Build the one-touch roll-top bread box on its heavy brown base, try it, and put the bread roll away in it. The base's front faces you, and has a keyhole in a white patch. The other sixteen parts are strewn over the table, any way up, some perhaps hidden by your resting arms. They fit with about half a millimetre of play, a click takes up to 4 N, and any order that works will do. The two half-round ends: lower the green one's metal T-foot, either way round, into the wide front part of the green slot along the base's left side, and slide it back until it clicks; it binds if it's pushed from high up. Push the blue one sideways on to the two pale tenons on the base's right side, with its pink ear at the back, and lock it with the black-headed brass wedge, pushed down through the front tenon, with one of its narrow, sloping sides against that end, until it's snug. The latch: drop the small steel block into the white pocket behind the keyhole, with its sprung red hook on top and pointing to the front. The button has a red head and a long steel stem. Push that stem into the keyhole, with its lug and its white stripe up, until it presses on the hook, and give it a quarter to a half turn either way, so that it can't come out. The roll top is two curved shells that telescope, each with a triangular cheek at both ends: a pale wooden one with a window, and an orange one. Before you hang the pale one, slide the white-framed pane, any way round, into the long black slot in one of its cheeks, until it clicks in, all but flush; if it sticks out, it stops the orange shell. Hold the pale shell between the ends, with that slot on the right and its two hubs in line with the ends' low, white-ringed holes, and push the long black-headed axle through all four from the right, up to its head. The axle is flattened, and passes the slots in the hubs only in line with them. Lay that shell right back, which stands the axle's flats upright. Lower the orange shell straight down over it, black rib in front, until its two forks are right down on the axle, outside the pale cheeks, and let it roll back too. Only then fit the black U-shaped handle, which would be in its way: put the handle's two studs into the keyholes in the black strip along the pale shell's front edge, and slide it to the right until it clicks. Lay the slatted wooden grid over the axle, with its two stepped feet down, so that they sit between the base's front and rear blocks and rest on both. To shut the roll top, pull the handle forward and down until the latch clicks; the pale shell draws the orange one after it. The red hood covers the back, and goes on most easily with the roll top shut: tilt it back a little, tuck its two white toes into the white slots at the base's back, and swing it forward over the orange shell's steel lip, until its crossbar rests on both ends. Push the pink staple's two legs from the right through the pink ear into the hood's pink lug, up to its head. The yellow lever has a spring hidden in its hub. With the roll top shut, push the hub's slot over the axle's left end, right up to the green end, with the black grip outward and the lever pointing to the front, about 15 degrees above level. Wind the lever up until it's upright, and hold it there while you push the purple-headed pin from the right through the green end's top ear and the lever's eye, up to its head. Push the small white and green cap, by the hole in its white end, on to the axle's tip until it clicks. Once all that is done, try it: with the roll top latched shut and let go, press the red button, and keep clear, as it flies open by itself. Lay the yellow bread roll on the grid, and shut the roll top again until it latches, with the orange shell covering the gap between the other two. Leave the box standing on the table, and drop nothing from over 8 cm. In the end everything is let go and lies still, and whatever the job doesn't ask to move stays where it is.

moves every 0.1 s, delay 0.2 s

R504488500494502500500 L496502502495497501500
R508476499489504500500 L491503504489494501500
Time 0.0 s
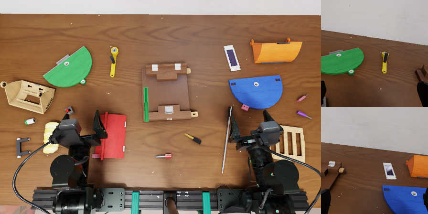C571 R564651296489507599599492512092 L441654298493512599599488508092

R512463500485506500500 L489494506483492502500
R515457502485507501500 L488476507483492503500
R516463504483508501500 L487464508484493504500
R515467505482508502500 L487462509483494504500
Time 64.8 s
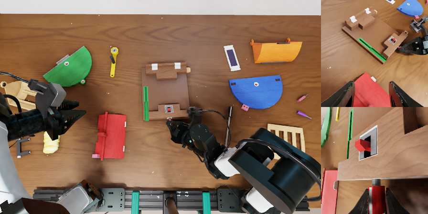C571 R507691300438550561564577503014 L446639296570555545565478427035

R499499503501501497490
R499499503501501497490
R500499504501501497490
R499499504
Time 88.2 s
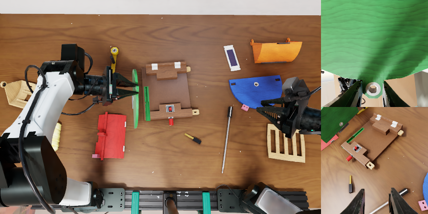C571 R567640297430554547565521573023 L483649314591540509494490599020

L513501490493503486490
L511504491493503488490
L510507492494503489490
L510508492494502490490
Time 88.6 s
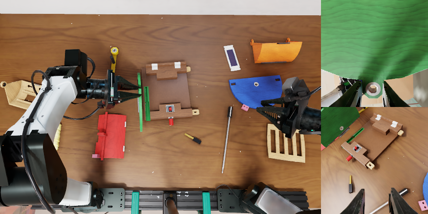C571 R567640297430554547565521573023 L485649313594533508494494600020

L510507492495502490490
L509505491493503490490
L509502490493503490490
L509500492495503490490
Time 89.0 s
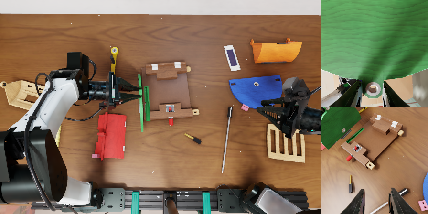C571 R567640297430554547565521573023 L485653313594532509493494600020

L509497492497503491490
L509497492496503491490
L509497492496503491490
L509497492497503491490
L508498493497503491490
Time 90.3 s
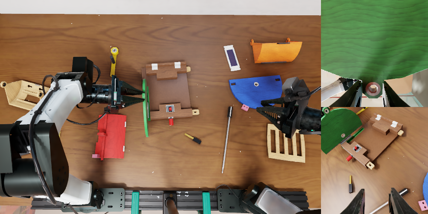C571 R567640297430554547565521573023 L487653311597523504495500600020

L501501501501498501490
L502504501501497501490
L501505498497497501490
L501504496494498501490
L500503498496498501490
hold
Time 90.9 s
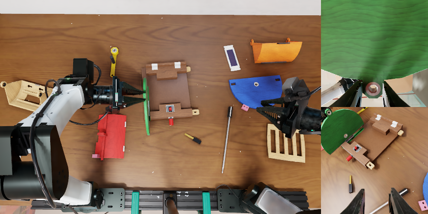C571 R567640297430554547565521573023 L488655312597523507494496600020

hold
L499499499
L499498499
hold
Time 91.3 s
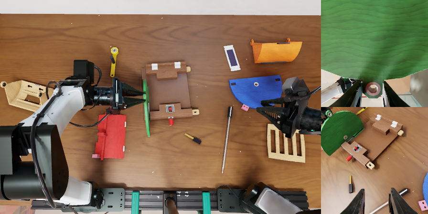C571 R567640297430554547565521573023 L488656311597523507493500600020

L499502499
L500506499
L500507500
L501505501
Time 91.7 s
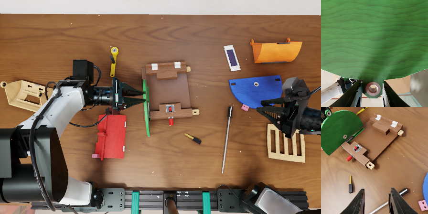C571 R567640297430554547565521573023 L488656311597523507493499600020

L502504501
L502504500
L501504500
L501502500
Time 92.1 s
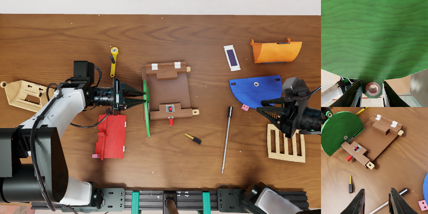C571 R567640297430554547565521573023 L488657311597524508492499600020

hold
hold
hold
L499504500
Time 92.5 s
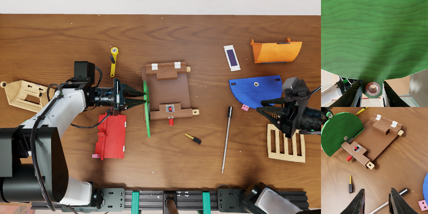C571 R567640297430554547565521573023 L488658311597524508492500600020

L498506501
L498505501
L498505501
L498505501
L498505501
L498505501
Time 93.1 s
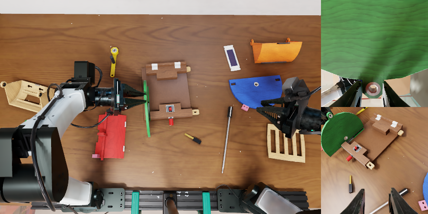C571 R567640297430554547565521573023 L488658311597524508492499600020

L498505501
L498505502
L499503502
hold
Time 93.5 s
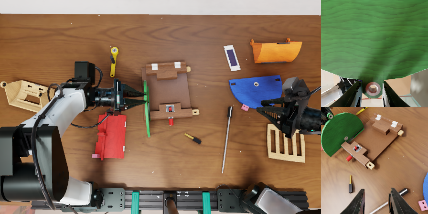C571 R567640297430554547565521573023 L488658311597524508493498600020

hold
hold
L499499505
L499499509
L499499509
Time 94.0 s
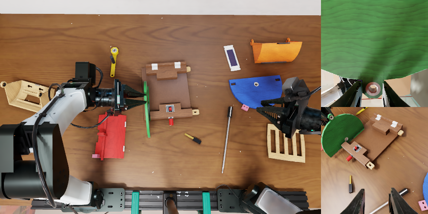C571 R567640297430554547565521573023 L488659311597524507493499600020

L498500510
L498500511
L498500513
L498500513
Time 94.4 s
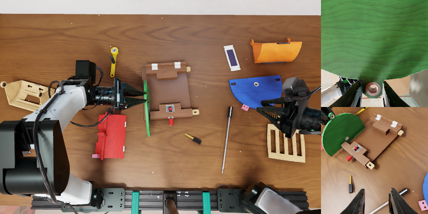C571 R567640297430554547565521573023 L488659312597523506493501600020

L498501514
L498501513
L498501512
L498501511502499502490
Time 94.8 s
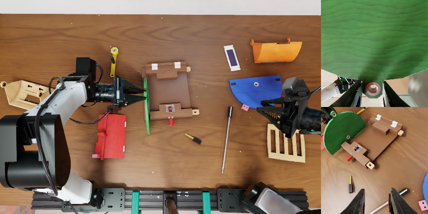C571 R567640297430554547565521573023 L488659314597523506493502600020

L498501510502499502490
L498501510502498502490
L498501510502498503490
L498501509502499503490
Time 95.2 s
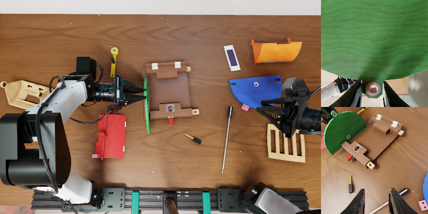C571 R567640297430554547565521573023 L488659315597522506494502600020

L497501508502499503490
L498501508502499503490
L498501507502499502490
L498501507502499502490
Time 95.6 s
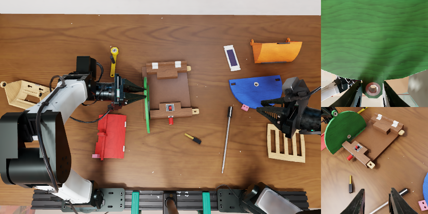C571 R567640297430554547565521573023 L488659315597522506494502600020

L498501506502499502490
L498501506502499502490
L498501506502499503490
L498501506502499503490
L498501505502499502490
L498501504502499502490
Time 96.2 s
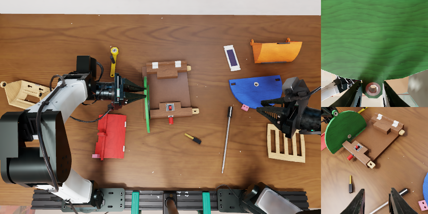C571 R567640297430554547565521573023 L488659316597522506494502600020

L498501504
L498501504
L498501504
L498501504
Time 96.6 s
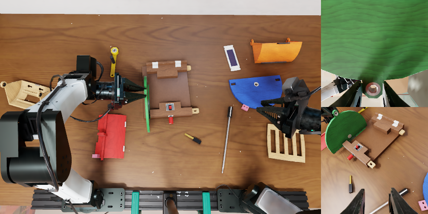C571 R567640297430554547565521573023 L488659316597522506494501600020

L498501504
L498501504
L498501504
L498501504
L498501504
L499501501
L500501498
L500501496
L501501492
L501501491501500502531
L501501491500500502531
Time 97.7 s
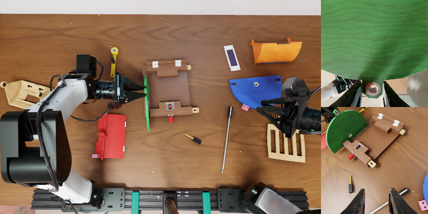C571 R567640297430554547565521573023 L488659317597522507493501600020

L501500490499500501519
L501499489
L501498489
L501498489
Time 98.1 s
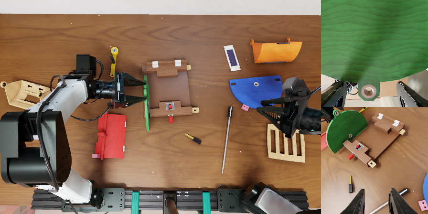C571 R567640297430554547565521573023 L488660318597524508492499600050

L501499489
L501500492
L501500495
L501500497
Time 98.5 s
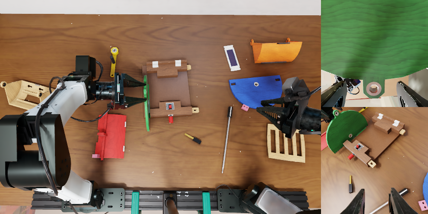C571 R567640297430554547565521573023 L488659316597524508492499600050

L501499498
hold
hold
hold
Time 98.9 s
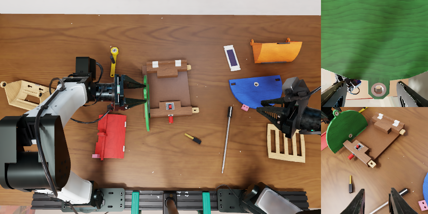C571 R567640297430554547565521573023 L488659315597524508492499600050

L493498499
L485496499
L479489506507500501500
L476485512515500502500
L487485508521505506500
L496486503524509511500
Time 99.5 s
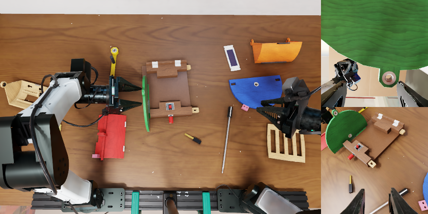C571 R567640297430554547565521573023 L485657312597524506492508599051

L505494495523512515500
L508498489521514518500
L513502482518516520500
L513506481517516521500
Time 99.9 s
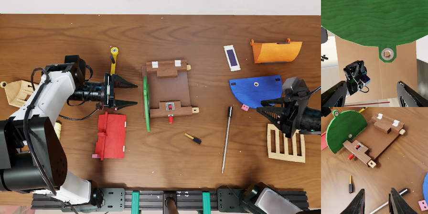C571 R567640297430554547565521573023 L483652311595531504499490599051

L511511480515516521460
L509515478513515521460
L507520476511515522472
L505523474510515522490
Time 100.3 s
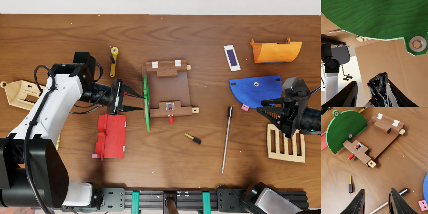C571 R567640297430554547565521573023 L488652303588547494519475595020

L503525476511515522500
L501525478511514522500
L499526479512514522500
L497525482513513522500
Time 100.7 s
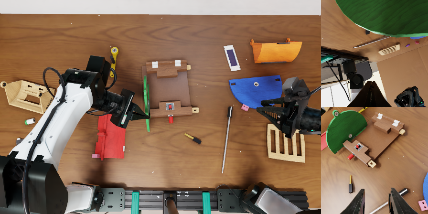C571 R567640297430554547565521573023 L491656295578562487538472588000

L495525484514513522500
L493525486515512522500
L492525489516512521500
L490524490516511521500
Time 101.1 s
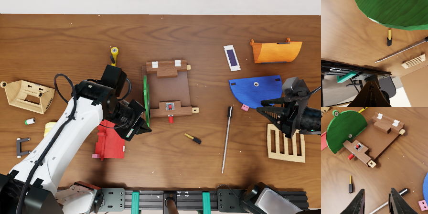C571 R567640297430554547565521573023 L493662286562576484557470577000

L490524493517511521500
L489523495518510520500
L489521499519510520500
L488520500520509519500
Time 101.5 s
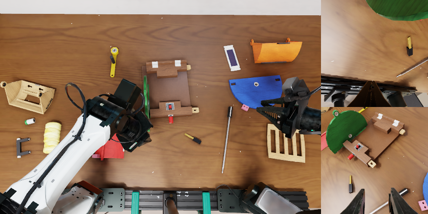C571 R567640297430554547565521573023 L492669279544589490574470560000

L489519503521508518500
L488518505522508518500
L489516507523507517500
L489514509524506516500
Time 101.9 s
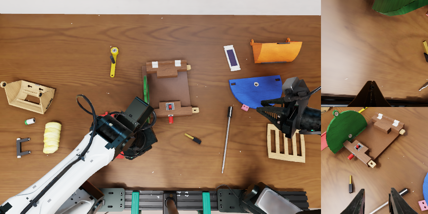C571 R567640297430554547565521573023 L491674276531595502585471544000

L490512511525505514500
L491511513526504513500
L492510514526503512500
L492509514527502511500
